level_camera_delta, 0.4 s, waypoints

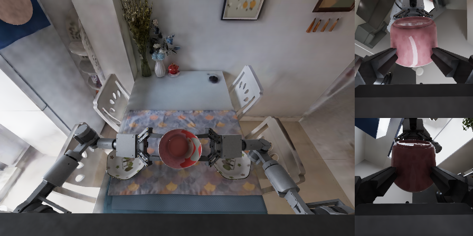R 56 498 282, -93 -29 -21, -1 61 -79, 69. L -55 493 281, 93 -29 -24, 1 -62 79, 68. Base. Camera 847, -1 76 65, 100 1 0

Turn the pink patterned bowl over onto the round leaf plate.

R500500498510498502499 L500500498510502498501 B500500500
